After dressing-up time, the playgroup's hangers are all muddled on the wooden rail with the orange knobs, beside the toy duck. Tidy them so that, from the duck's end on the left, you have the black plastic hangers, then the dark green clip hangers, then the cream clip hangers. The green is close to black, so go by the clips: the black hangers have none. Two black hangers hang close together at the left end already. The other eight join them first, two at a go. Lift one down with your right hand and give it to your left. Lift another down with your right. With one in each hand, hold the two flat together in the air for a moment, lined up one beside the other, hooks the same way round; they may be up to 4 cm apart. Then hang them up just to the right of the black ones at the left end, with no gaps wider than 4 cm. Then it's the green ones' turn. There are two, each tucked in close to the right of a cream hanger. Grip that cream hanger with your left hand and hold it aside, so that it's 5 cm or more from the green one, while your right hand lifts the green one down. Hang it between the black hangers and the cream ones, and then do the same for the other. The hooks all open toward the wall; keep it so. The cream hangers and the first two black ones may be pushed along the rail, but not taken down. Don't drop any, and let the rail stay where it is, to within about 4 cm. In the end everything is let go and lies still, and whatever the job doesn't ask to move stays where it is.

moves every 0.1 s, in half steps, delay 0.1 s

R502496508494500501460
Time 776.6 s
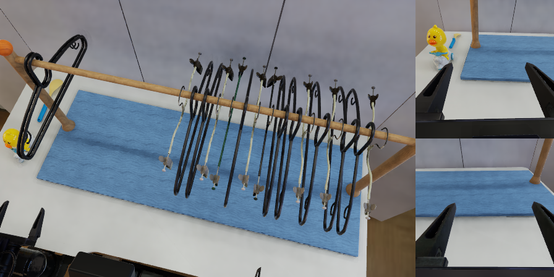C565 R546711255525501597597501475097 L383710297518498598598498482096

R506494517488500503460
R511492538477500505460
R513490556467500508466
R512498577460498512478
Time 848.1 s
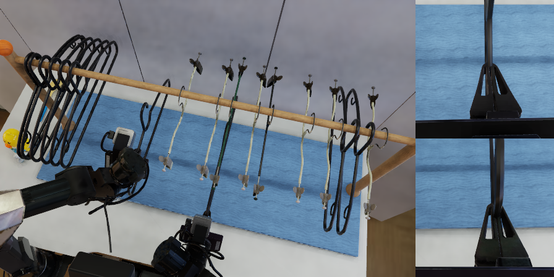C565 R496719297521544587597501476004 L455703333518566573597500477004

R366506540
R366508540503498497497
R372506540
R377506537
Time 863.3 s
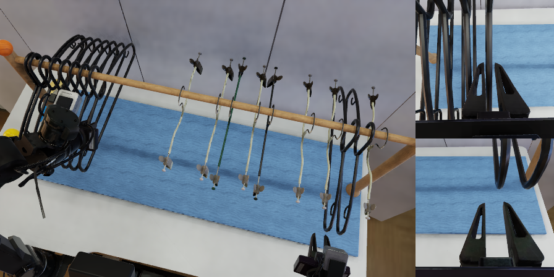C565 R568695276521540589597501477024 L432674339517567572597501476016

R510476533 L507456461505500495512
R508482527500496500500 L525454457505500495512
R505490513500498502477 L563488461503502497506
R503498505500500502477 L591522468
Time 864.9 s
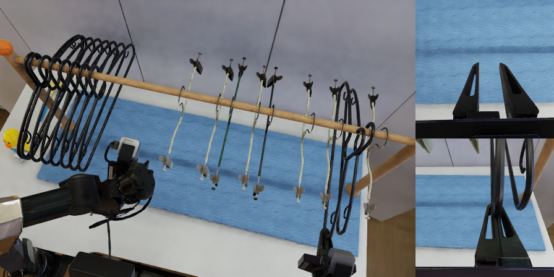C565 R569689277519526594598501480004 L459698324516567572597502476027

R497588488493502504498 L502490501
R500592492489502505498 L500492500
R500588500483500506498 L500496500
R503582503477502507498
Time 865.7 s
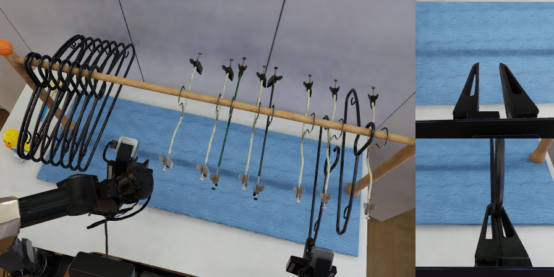C565 R567718277522545586597502475004 L459697324517566573597500477027

R399492526503492495498
R397492526503490497498
R395498525502490500498
R391498526502490500498
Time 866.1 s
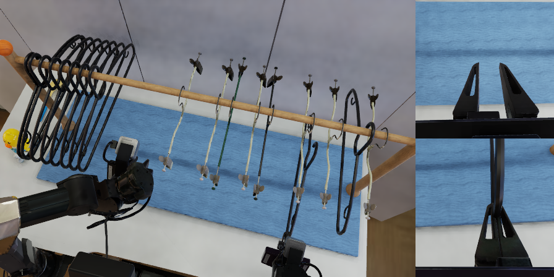C565 R552718281524546585596501472004 L459697324517566573597500477027

R387500525501488498498
R383500527500488498498
R381502528500490498498
R384504529499490496498
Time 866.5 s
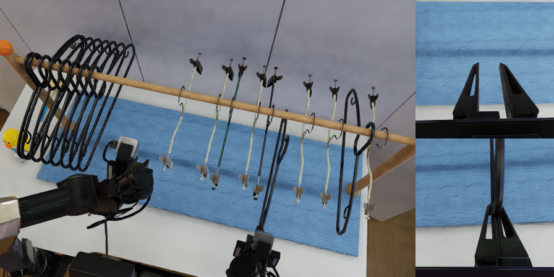C565 R534718285523545586596503473004 L459697324517566573597500477027

R379506535501492496498
R371506538
R366508540501496498498
R366506540
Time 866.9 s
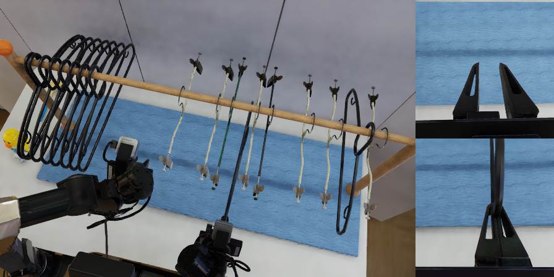C565 R508719293521544587597502476004 L459697324517566573597500477027

R367506539503498497498
R367504539
R367506539503500497498
R367504539506500499498
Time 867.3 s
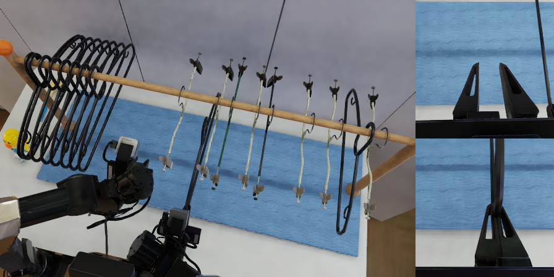C565 R482720301521543588597501476004 L459697324517566573597500477027

R371506538
R377504537504498499498
R408502528
R437500519
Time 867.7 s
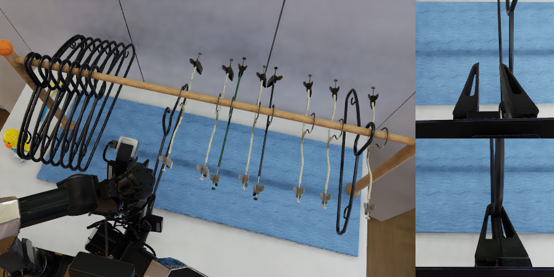C565 R460721308520541589597501477004 L459697324517566573597500477027

R469498509
R488496503
hold
hold
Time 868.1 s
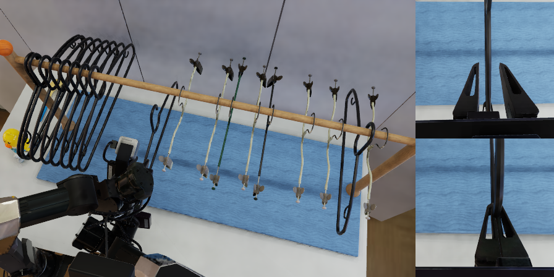C565 R456722309520541589597501477004 L459696324517566573597500477027

hold
L502508508
L504514516
L504526528499500502500
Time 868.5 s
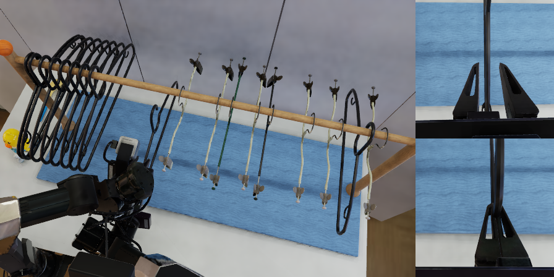C565 R456721309521541589597501477004 L460697325518565574597499477027

L506536536497498503500
L506536534
L504532526
L501520514499500502472
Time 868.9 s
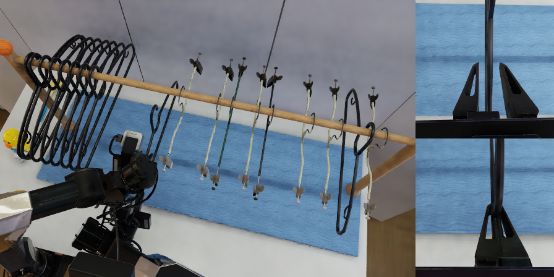C565 R456721309521541589597501477004 L461701331517566573597499478027

L499512506499500502472
L500506502499500502486
L499504502
L500506502
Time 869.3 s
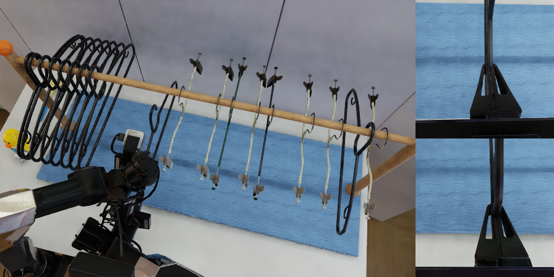C565 R456721309521541589597501477004 L461703332517566573597499477004

L499504502
L499504502
L499504502
L499504502
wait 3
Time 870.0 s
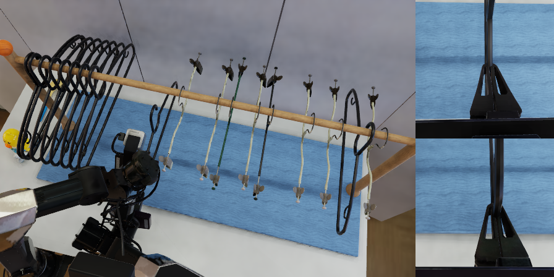C565 R456721309521541589597501477004 L461703332517567573597500477004

hold
R500498500502500500525
R500500500502500500525
R498502500500500500517
L501496496
L501496496
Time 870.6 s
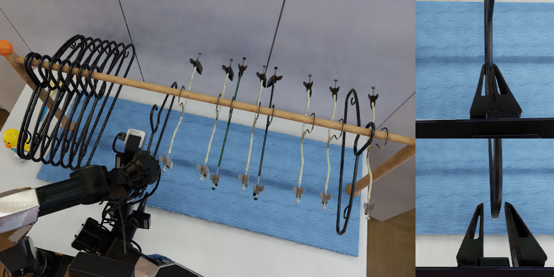C565 R456721309521540589597501477027 L461704332516567572597500478004

L501496498
L500496498
R500518500
R501534498
R524538490
R545532483
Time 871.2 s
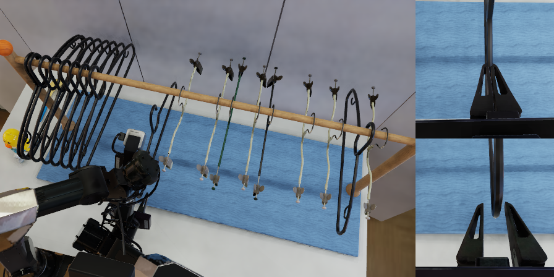C565 R456724309521539590597502477028 L461703332517567572597500478004

R568496474
R581464467
R595440457 L488498503
R604430451 L477498505
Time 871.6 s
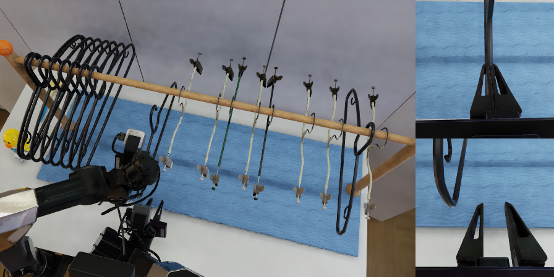C565 R469723303521539590597500477028 L461704332516567572597501477004

R610430452502502500500 L471496509501502498497
R615436455 L468494512
R624452461 L479494507
R630460465 L491494504
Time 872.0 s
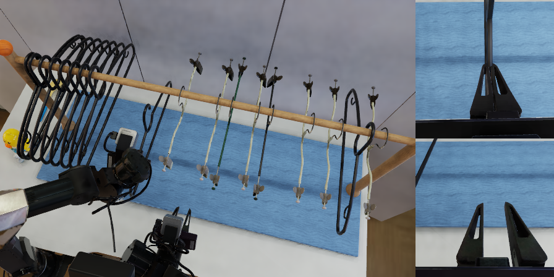C565 R490710294521539590597500477028 L456703333517567573597501477004

R632464467
R632464467
R629466470501504506500
R627468470501504506500
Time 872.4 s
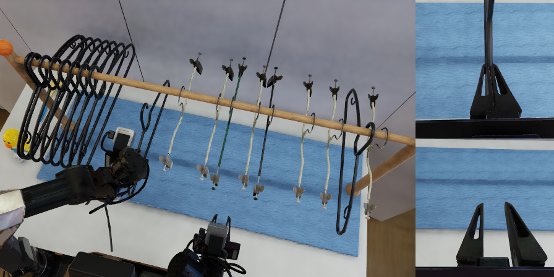C565 R514703288521539589597499478028 L455703333517566573597500477004

R612476472503504503500
R603484474505506503500
R595492476503506503500
R597494475503508503500
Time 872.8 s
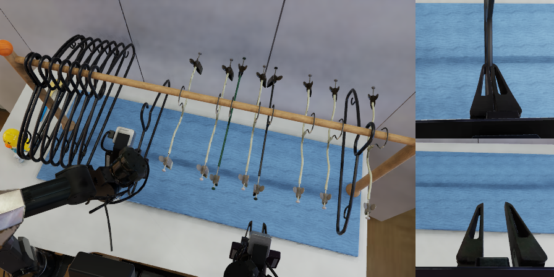C565 R534699283519540590598499480028 L455703333517566573597500477004

R601494474504510501500
R605494475504512501500
R609496472502512501500
R618494470502512500500
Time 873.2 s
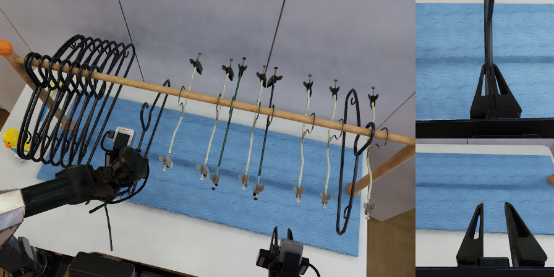C565 R548698279517539590598501481028 L455703333517566573597500477004

R628494466502512500500
R637494464500512502500
R627492464503512503500
R610494468503512503500
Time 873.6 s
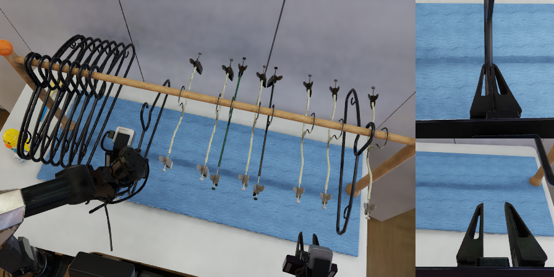C565 R564697276518539591598498482028 L455703333517566573597500477004

R565500481499514506500
R517502494499504504500
hold
hold
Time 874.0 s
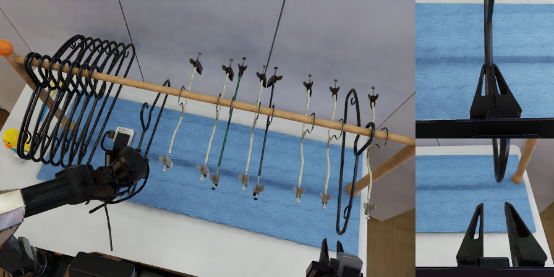C565 R575697273522539590597501476028 L455703333517566573597500477004

hold
hold
R504492507500500500495
R508488515500500500495
R511478528
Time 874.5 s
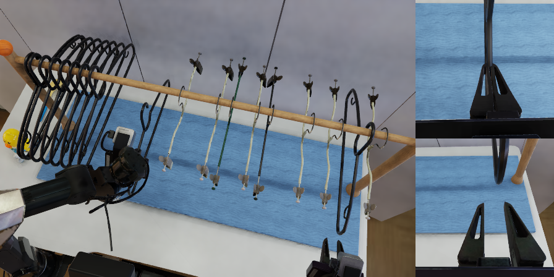C565 R575696273522539590597501476025 L455703333517566573597500477004

R515474536500496500500
R512474534
R510482526
R504492516500498500477
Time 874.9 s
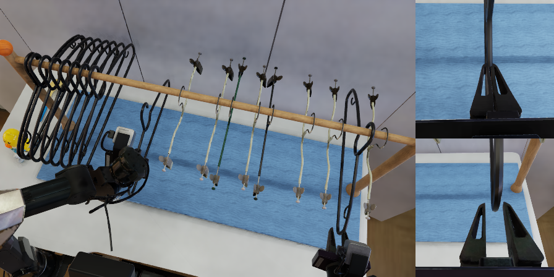C565 R577692279520539590597501477023 L455703333517566573597500477004

R501498506500498500477
R502500501500500500491
hold
hold
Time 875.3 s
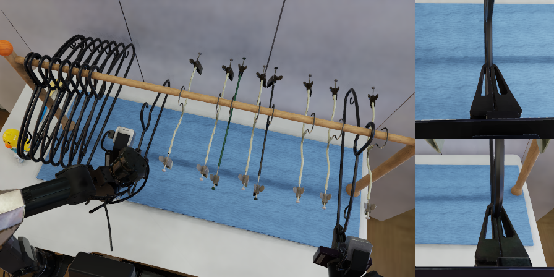C565 R578691280520539590598501478004 L455703333517566573597500477004

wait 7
R499494504504500499498
R500486510506500499498
R498482509509498496497
R497482503514498497498
R493490487512500497498
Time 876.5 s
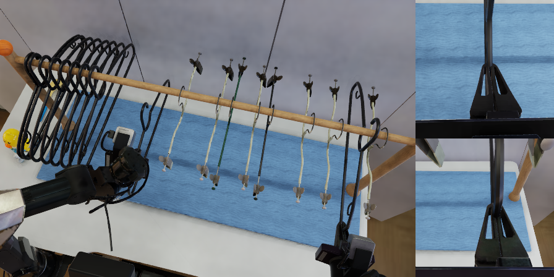C565 R579688282521534592598500478004 L455703333517566573597500477004

R489500472508500498498
R488508466508500498498
R489516463508502498497
R493544471502502500498
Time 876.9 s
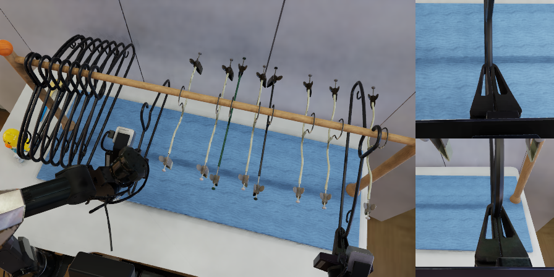C565 R577688277520528594598501479004 L455703333517566573597500477004

R495566477
R493586487493500504497
R496594493489500507498
R498588500483500508498
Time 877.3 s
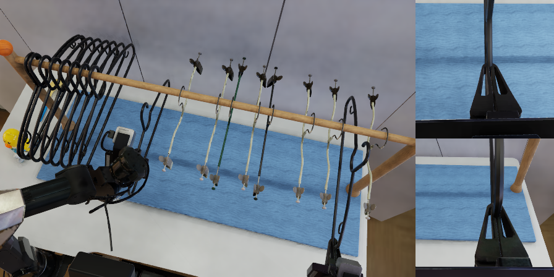C565 R576700274521529593598499478004 L455703333517566573597500477004

R499582504479500507497
R488568511481498507498
R478564513481498507498
R445536519489498505498
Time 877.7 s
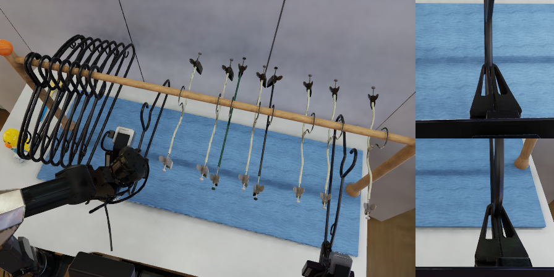C565 R576716275522544587597499476004 L455703333517566573597500477004

R415512522497500503498
R399494524501496498497
R399492524503492495497
R399496524503490497497
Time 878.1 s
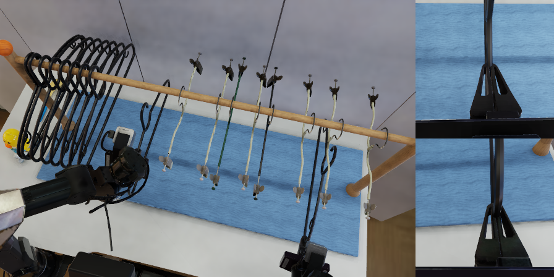C565 R563718278525547585596501471004 L455703333517566573597500477004

R397498524504488499498
R395500525502486500497
R392500523500486500498
R391502524500488498498
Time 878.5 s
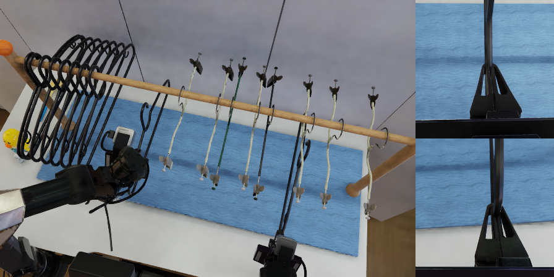C565 R547718282525546585596501471004 L455703333517566573597500477004

R391502526498488499497
R389506526498488499498
R391504528499492496498
R378508533499492496498
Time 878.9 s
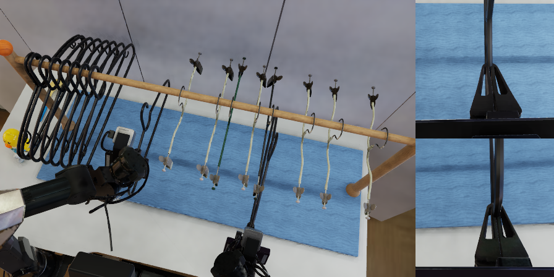C565 R526718288523545586597502474004 L455703333517566573597500477004

R371508536500494498498
R367510537501496496498
R367508537
R367508537501496496498
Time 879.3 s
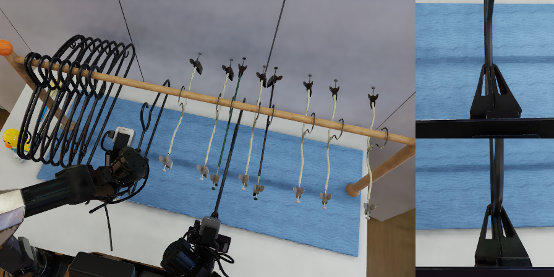C565 R504719295522544587597502475004 L455703333517566573597500477004

R367506539
R369506539504498499498
R369506539
R375506536
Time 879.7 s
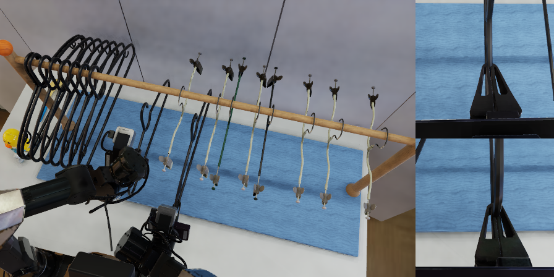C565 R479720302522542588597501475004 L455703333517566573597500477004

R381504534504498499498
R410502527
R436502517
R471500509
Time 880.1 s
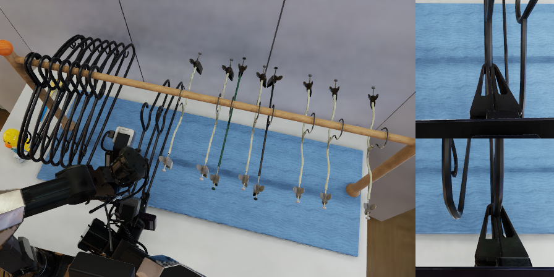C565 R459722308522541589597500476004 L455703333517566573597500477004

R490496502
hold
hold
hold
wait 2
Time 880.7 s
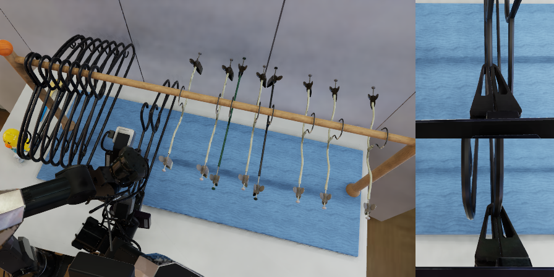C565 R456722309522540589597500476004 L455703333517566573597500477004

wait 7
L496486491
L488472482502500500497
L475440465504500499497
L466414452506500499497
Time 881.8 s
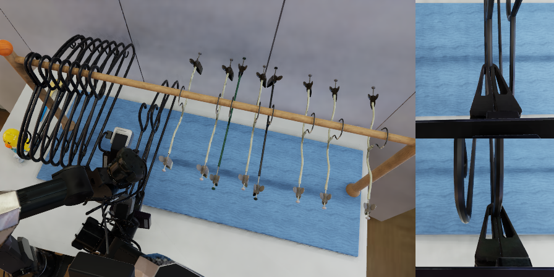C565 R456721309522540589597500476004 L453700331516567573597501477004

L456390463507502496497
L450382479505502495497
L446390498503500495497
L447402508
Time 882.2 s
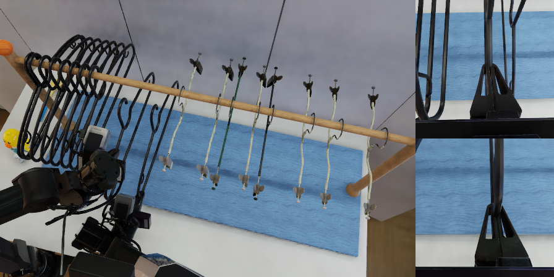C565 R456721309522540589597500476004 L445681325517564575597502476004

L455420517
L462432523
L486466536
L503490549
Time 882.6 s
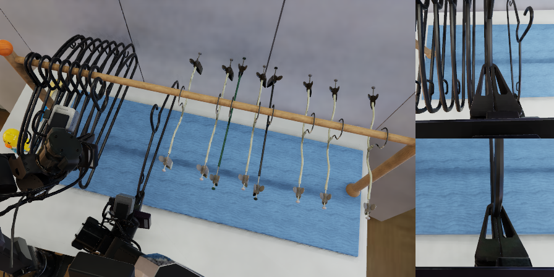C565 R456721309522540589597500476004 L436665328519563575597500476004

L512510551
L514514550
L510524535
L507532521496498501497
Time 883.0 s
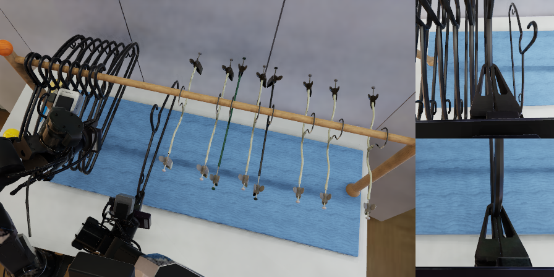C565 R456721309522540589597500476004 L437666337518563575597500476004

L499540502493500504497
L498532499
L495520497
L493514496495500503497
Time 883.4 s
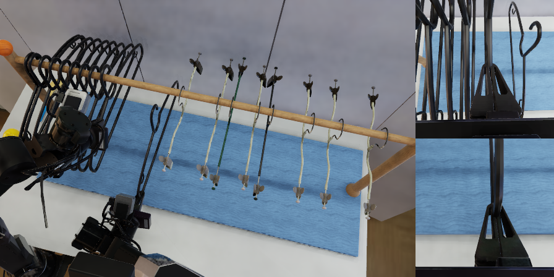C565 R456721309522540589597500476004 L438671339519564575597499476004

L498512499495500503497
L498512500
L500510500
L498510500
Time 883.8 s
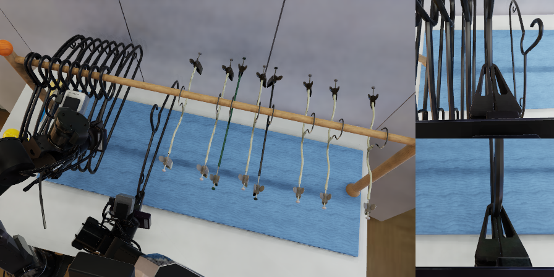C565 R456721309522540589597500476004 L438671338519564574597499476004

L500510500
L500510500
L500510500
L500508500
L500508500
L500506498
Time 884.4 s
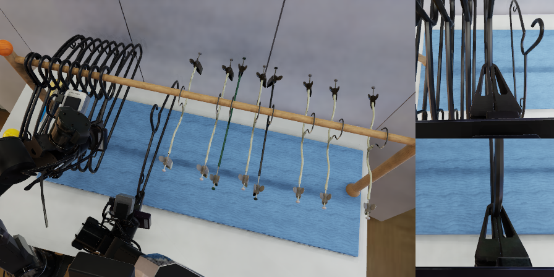C565 R456721309522540589597500476004 L438671339518565574597499477004

L500504498
hold
hold
hold
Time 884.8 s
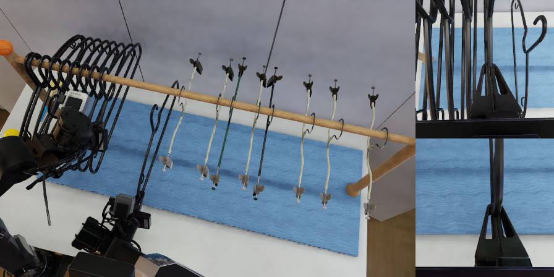C565 R456721309522540589597500476004 L438672338517566573597500477004

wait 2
L500498500502500500514
L500498500502500500514
L500494500501500498510
L500486502
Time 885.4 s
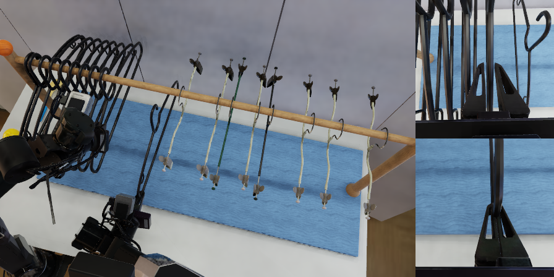C565 R456721309522540589597500476004 L438674338516567572597502476016

L500488502
L498492500
L500496500
L497486488504500499500
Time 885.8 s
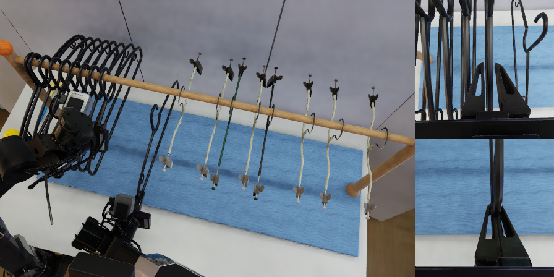C565 R456721309522540589597500476004 L438673338517567573597501476016

L494474475508500498500
L507466461508500498512
L520466454509500496512
L556494460507504496506
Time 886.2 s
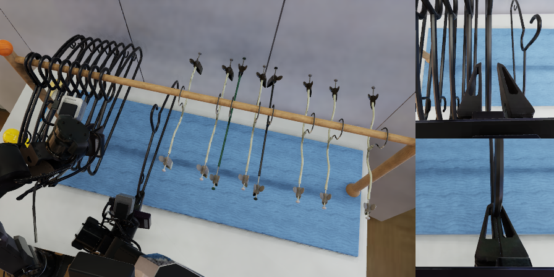C565 R456721309522540589597500476004 L438668333517562576598500478024

L584528464
L597568469
L598594471495502505500
L565616479491502506500
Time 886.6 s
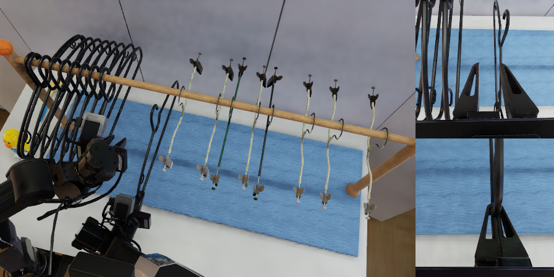C565 R456721309522540589597500476004 L452673327519560577597498477027

L538622487491502506500
L509596494493500506500
L499562496
L500524498
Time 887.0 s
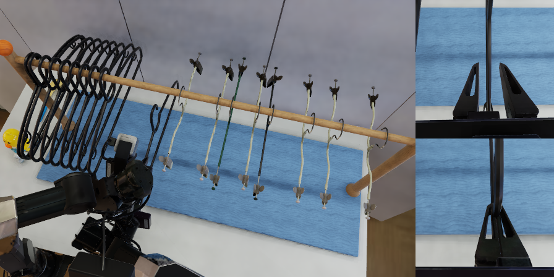C565 R456721309522540589597500476004 L459694325517564575597501477027

L498508499
hold
hold
hold
